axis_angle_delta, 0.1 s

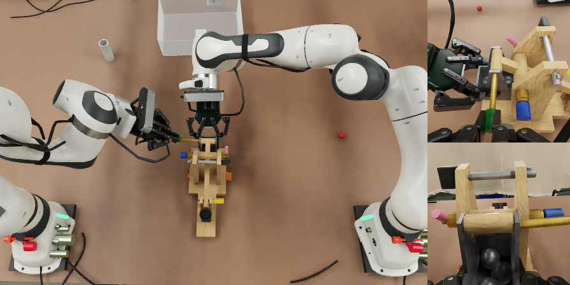R 227 14 119, -90 -1 -44, 0 100 -3, 54. L 224 116 194, -1 -69 -72, -100 1 0, 14. Camera -239 -15 1154, 42 1 -91, 0 -100 -1

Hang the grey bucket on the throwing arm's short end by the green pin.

right position: -0.2 0.3 0.3; rotation: 0.88 -0.12 -0.47 0.3; gripper: 1.5
left position: -0.2 -0.2 -0.4; rotation: -0.96 -0.04 -0.29 3.7; gripper: 0.0
